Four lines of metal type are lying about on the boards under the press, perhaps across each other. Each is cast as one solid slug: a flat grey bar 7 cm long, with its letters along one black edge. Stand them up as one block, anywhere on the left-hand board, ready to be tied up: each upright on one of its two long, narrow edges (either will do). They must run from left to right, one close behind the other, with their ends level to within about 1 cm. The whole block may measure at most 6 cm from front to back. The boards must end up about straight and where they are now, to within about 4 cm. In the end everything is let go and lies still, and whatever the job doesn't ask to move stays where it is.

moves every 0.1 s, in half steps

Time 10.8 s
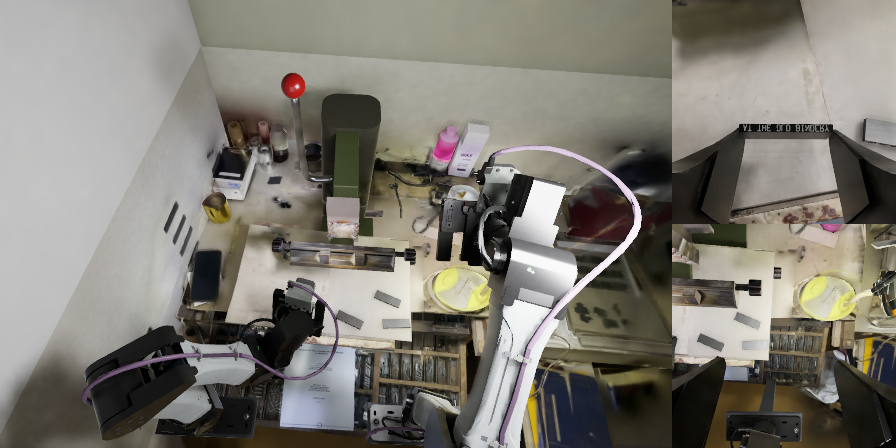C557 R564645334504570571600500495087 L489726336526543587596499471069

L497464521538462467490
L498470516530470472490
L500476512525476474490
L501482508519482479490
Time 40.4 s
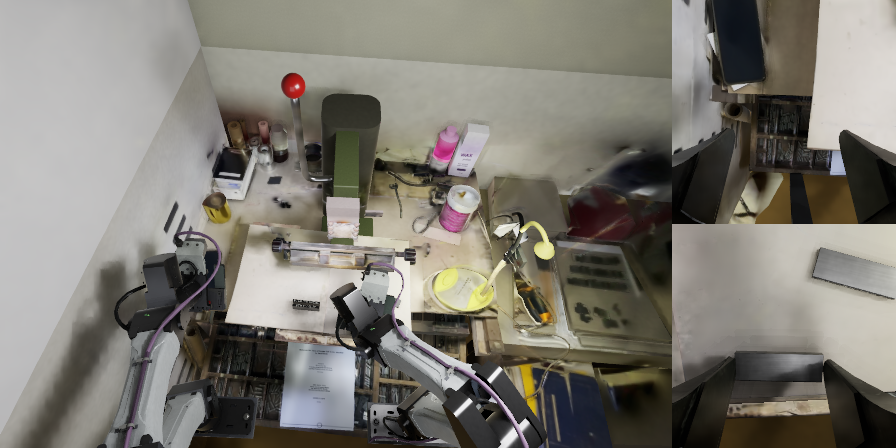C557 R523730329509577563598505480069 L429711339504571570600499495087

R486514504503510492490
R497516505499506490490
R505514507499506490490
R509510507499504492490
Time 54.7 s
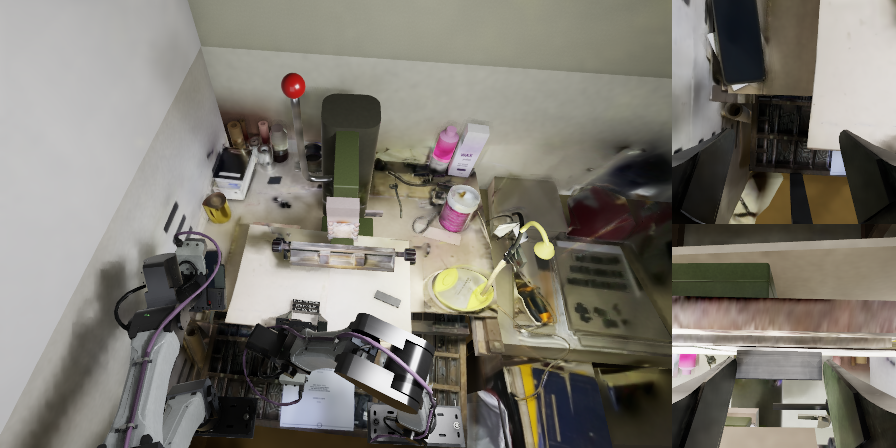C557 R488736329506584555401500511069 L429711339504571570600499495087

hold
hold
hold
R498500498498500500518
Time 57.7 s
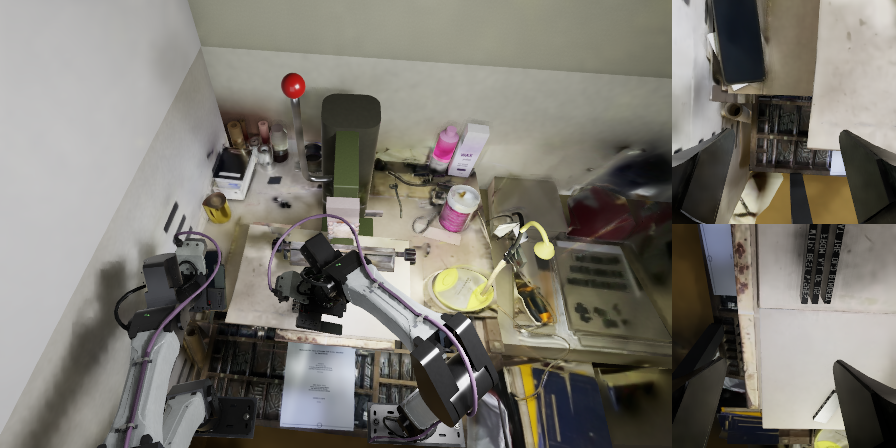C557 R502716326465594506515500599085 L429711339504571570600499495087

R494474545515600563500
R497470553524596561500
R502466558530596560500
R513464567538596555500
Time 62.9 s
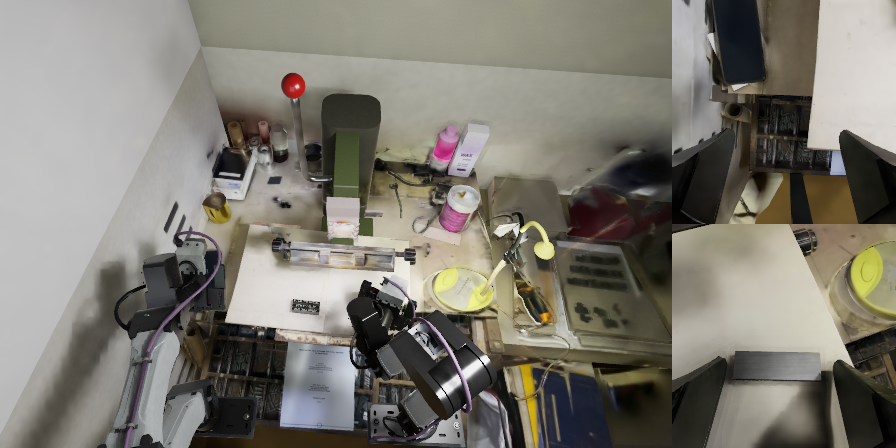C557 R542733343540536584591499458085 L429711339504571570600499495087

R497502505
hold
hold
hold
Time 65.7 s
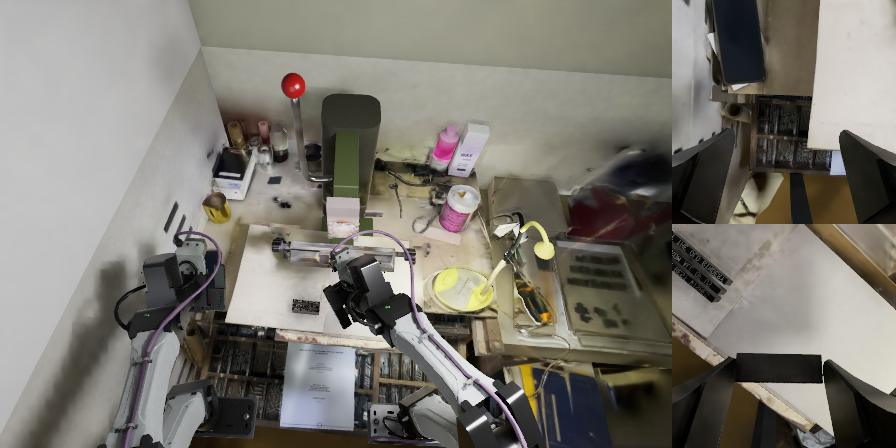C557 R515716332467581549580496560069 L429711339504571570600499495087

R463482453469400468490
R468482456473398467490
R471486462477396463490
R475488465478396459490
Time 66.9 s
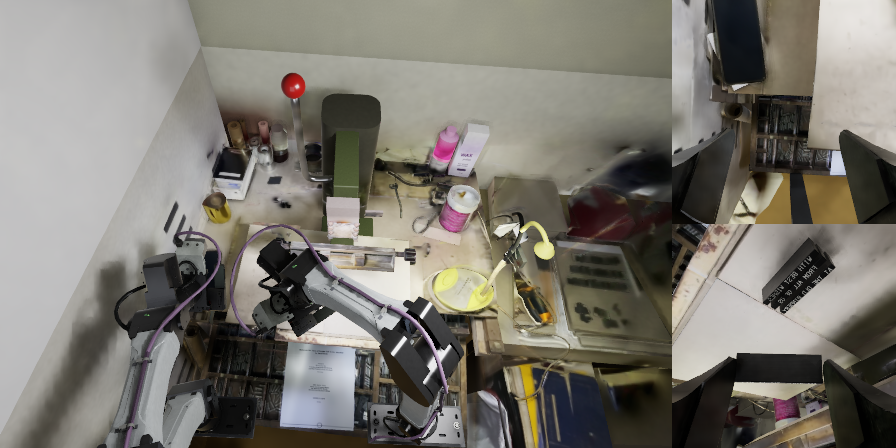C557 R493714332495599513438486577069 L429711339504571570600499495087

R457524494545398464490
R456532486548402469490
R463528481545412478490
R465518481543422488490
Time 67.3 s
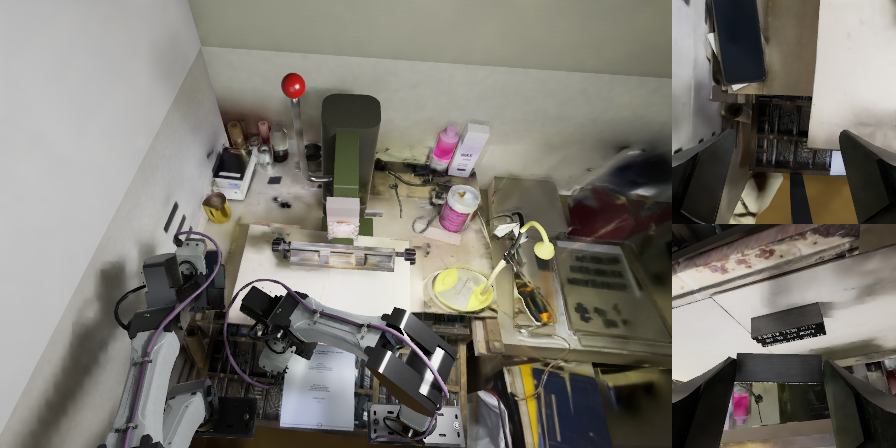C557 R487724326500596528407490536069 L429711339504571570600499495087

R474506485536436495490
R480504487532448498490
R489506491524462497490
R497508490517472494490
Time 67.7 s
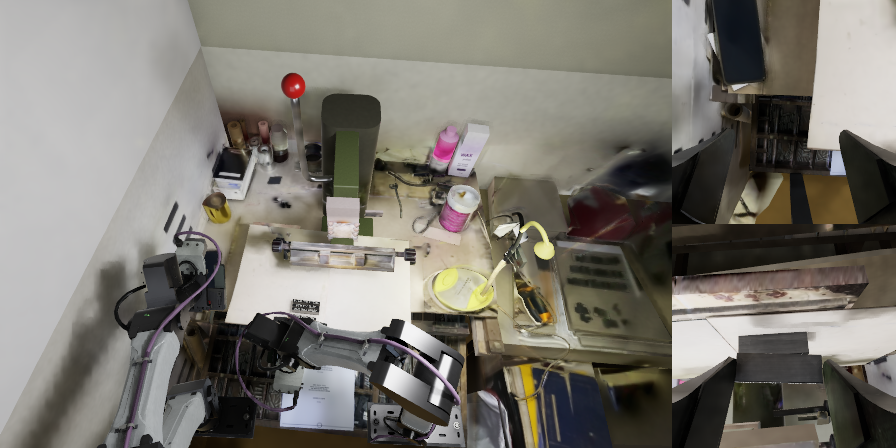C557 R485729322495593536401491510069 L429711339504571570600499495087

R503504495511484494490
R510506499507492493490
R512502498507496493490
R514502498505498493490
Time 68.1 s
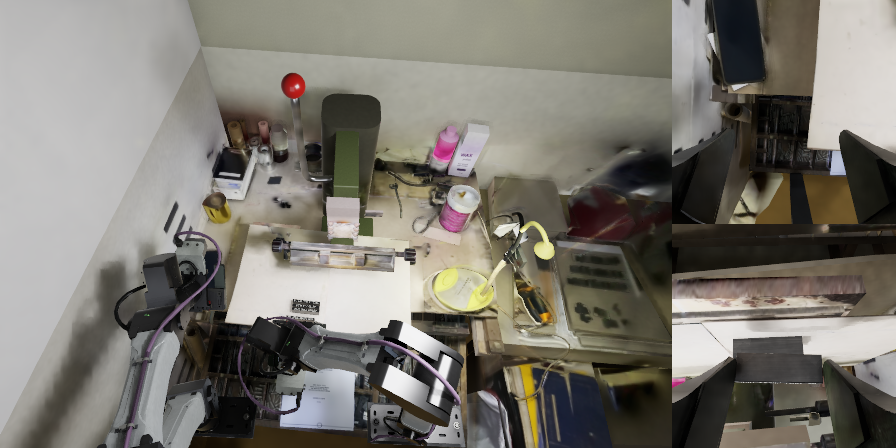C557 R485729322494592538401491506069 L429711339504571570600499495087

R514502498505498493490
R514502496505498493490
R514502496505498493490
R514502496505498493490
R512502496503498495490
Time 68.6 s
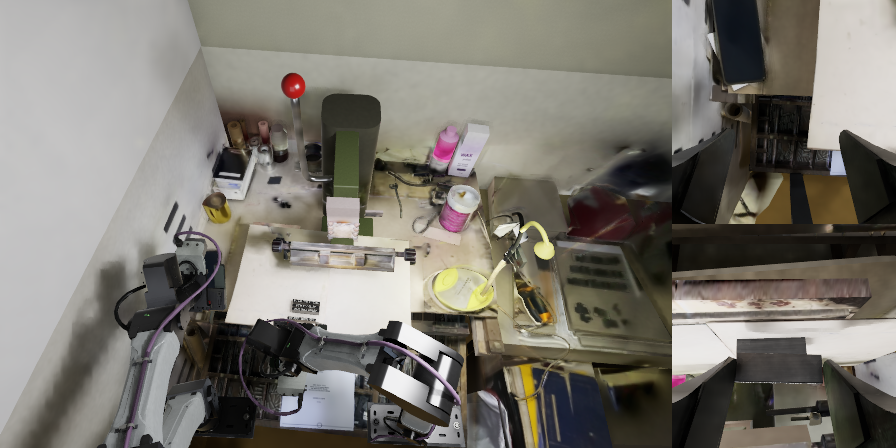C557 R486730322496592539400493506069 L429711339504571570600499495087

R508500499
R504496501
R500494502
R498494500
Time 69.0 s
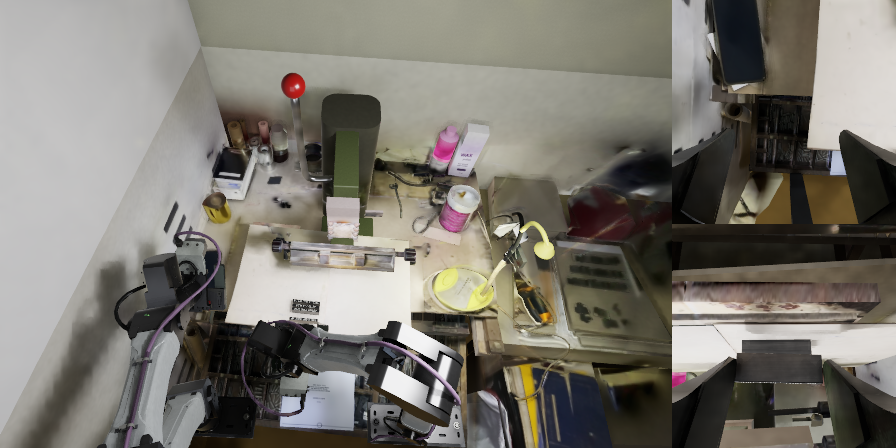C557 R487730322497592540400495505069 L429711339504571570600499495087

R498494500
R498496500
R498496500
R498496500
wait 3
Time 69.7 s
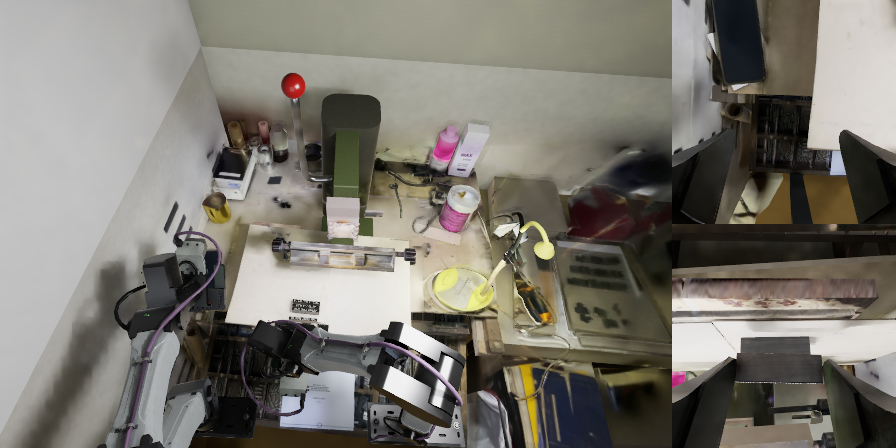C557 R487730322496592540400494505069 L429711339504571570600499495087

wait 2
R503502504
R503504508500502498490
R504508514497504496490
R505512520497506494490
R505520525497508492490
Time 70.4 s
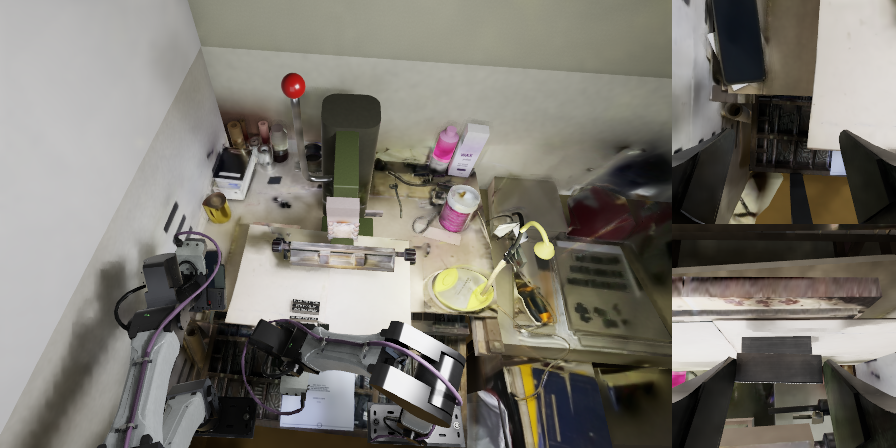C557 R487730323497592540400494506069 L429711339504571570600499495087

R504528528494510489490
R499530524494508489490
R498528518495506491490
R500524514497504492490
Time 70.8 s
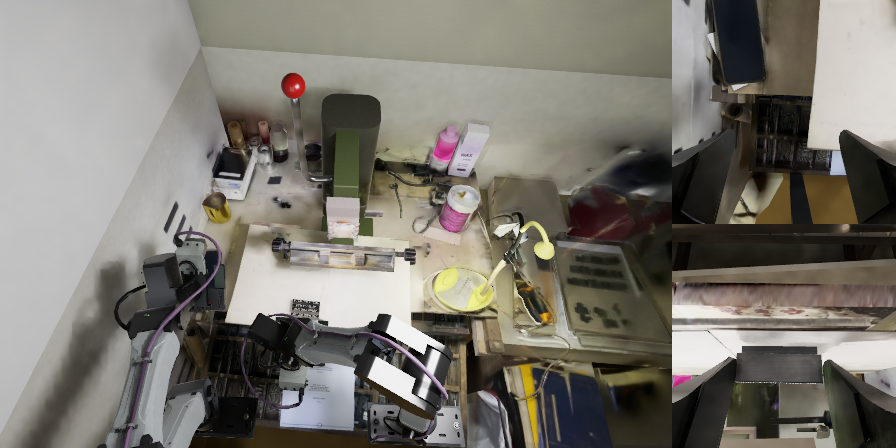C557 R488733325501592539400498509069 L429711339504571570600499495087

R499522510497504492490
R499516510497504492490
R497512510497504494490
R497508510
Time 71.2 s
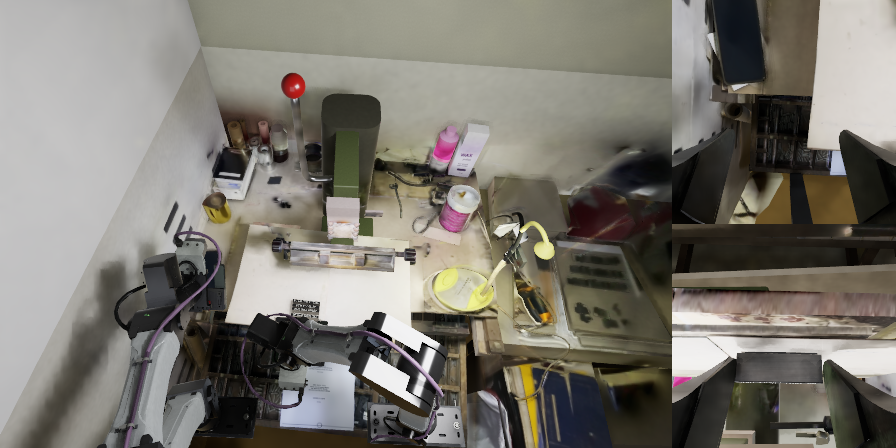C557 R487734325502592538400499509069 L429711339504571570600499495087

R499510510
R501512510
R503510506
R504506501
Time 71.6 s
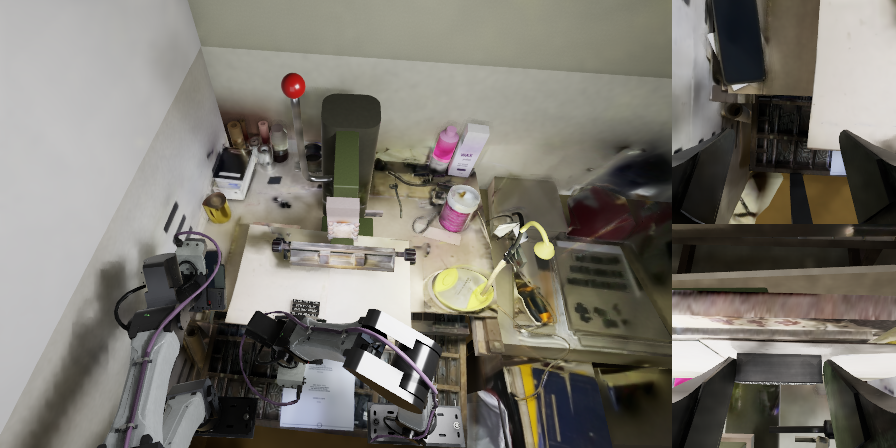C557 R487735326503593538400500510069 L429711339504571570600499495087

hold
R504500499
R506502499
R506502497
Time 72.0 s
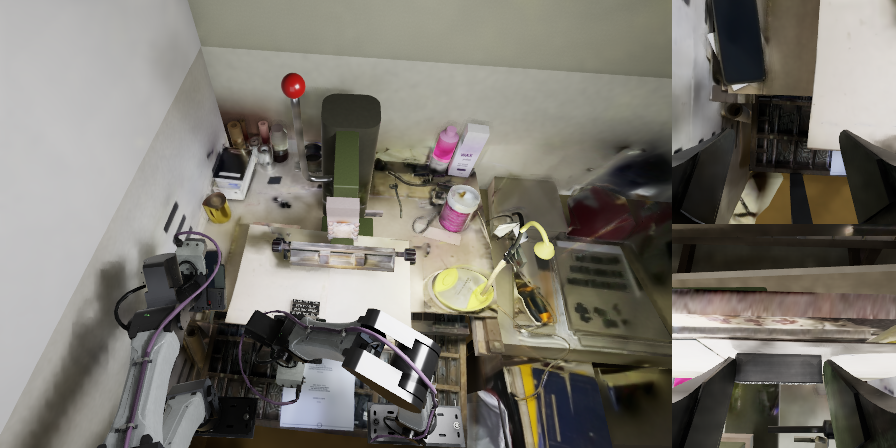C557 R486735327504593538400500510069 L429711339504571570600499495087

R506502497
R504502497
hold
hold
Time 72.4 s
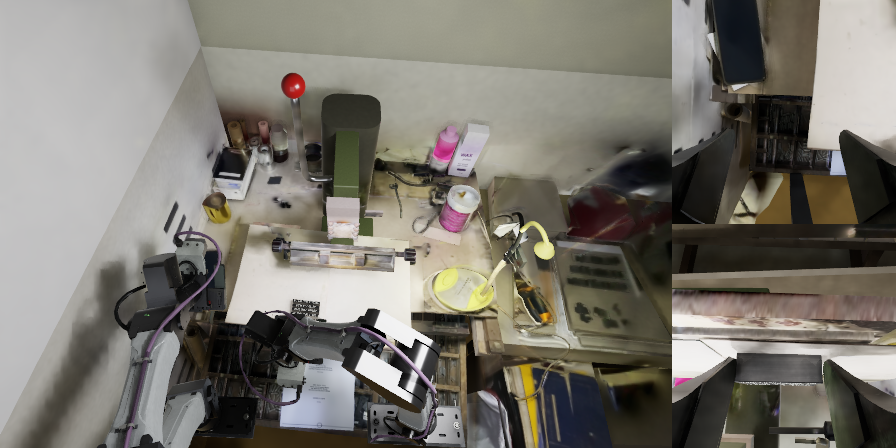C557 R487735326504593537400501510069 L429711339504571570600499495087

R502500500500500500518
R502500500500500500518
R502500500500500500514
R500502498
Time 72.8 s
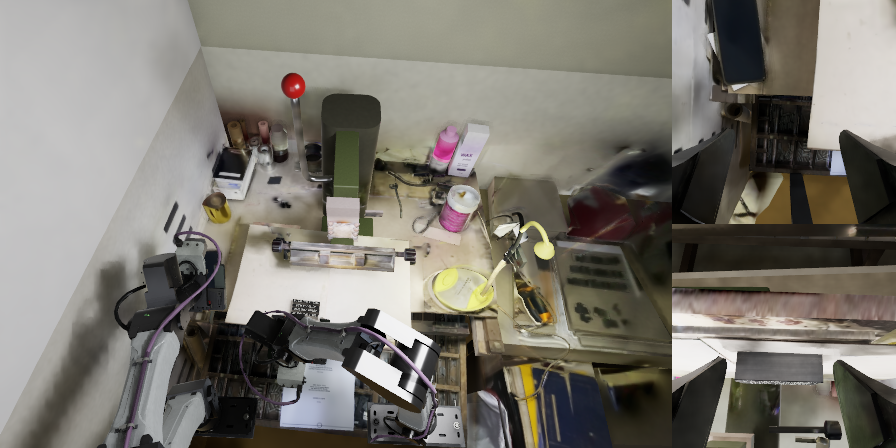C557 R487735327505593538401501510085 L429711339504571570600499495087

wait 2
R501500494
R501498490498496502500
R505496475494494501500
R507494461490492499500
R513484436473490498500
R519474417457490498500
R513458417446494501500
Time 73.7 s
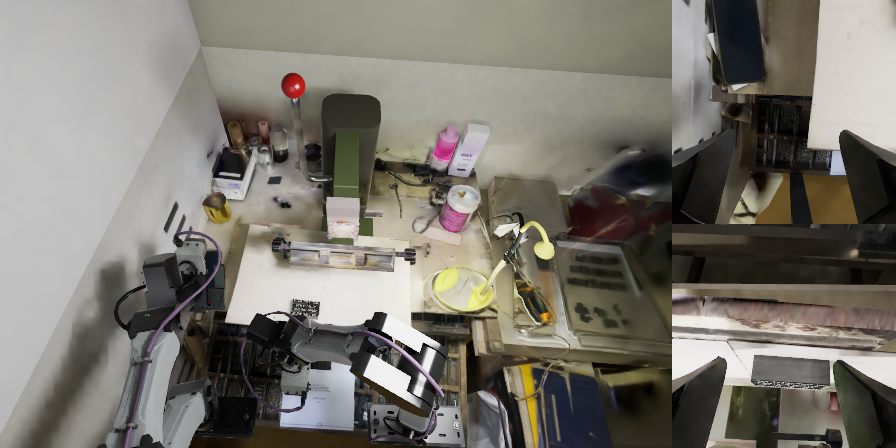C557 R490734320507596528400505508085 L429711339504571570600499495087

R502446425440498504500
R488442445447502509500
R492446459453504508500
R500458468463502507500
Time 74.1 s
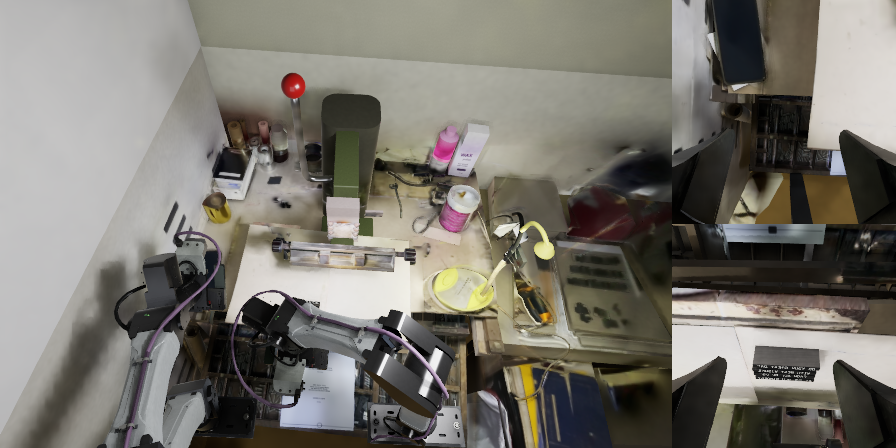C557 R487726317504600508401503510085 L429711339504571570600499495087

R498464472469500506500
R497474478478498505500
R492478485485498506500
R492486487489496506500
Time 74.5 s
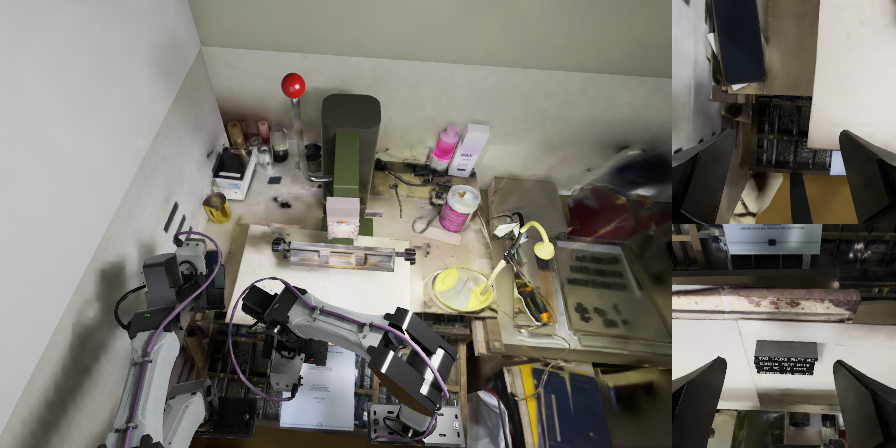C557 R487723316502600502401502512085 L429711339504571570600499495087

R494492487491496505500
R494494487491496505500
R494494485491496505500
R494494485491496505500
R496494486491496505500
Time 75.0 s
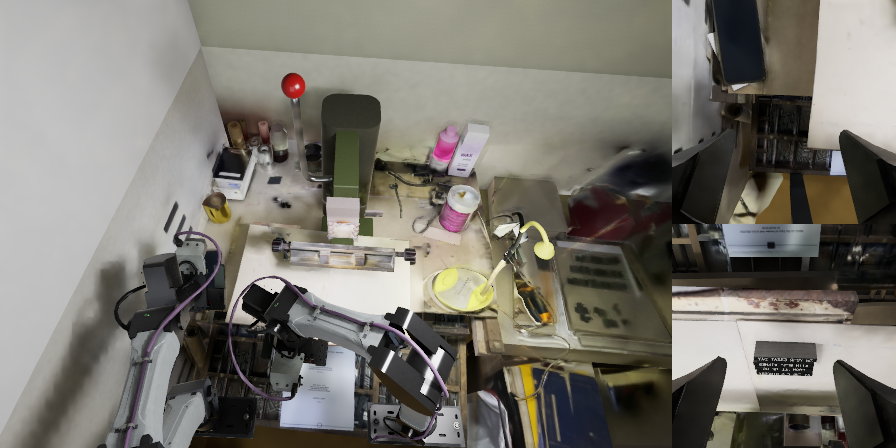C557 R487723316502600500401502512085 L429711339504571570600499495087

R496494488492496503500
R495492493
R495492497
R498496498
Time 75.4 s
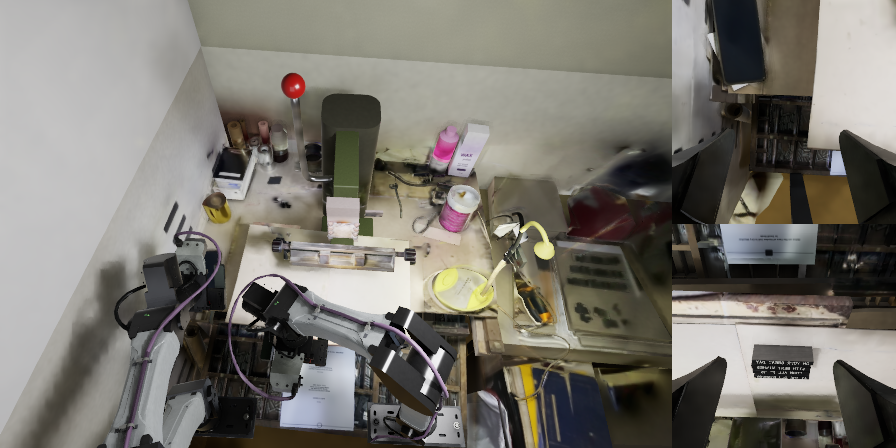C557 R486722315501600497401501510085 L429711339504571570600499495087

hold
hold
hold
hold
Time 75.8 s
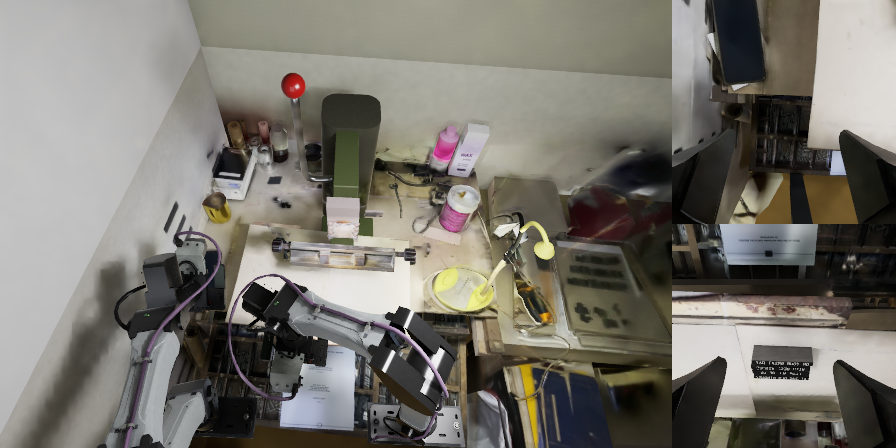C557 R486722315501600497401501510085 L429711339504571570600499495087

hold
hold
hold
hold
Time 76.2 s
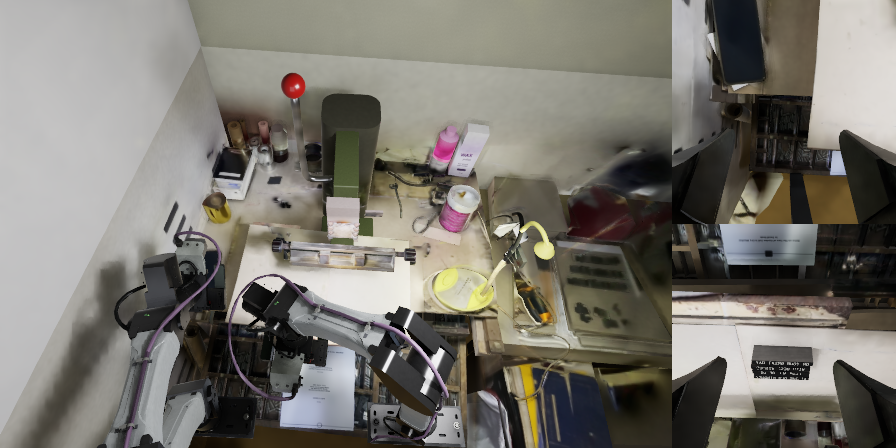C557 R486722315501600497401501510085 L429711339504571570600499495087

hold
hold
hold
hold
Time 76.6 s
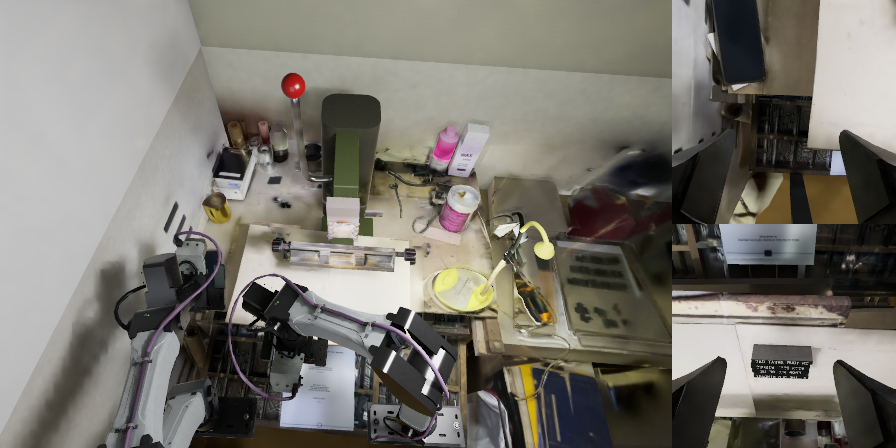C557 R486722315500600497401501510085 L429711339504571570600499495087

done
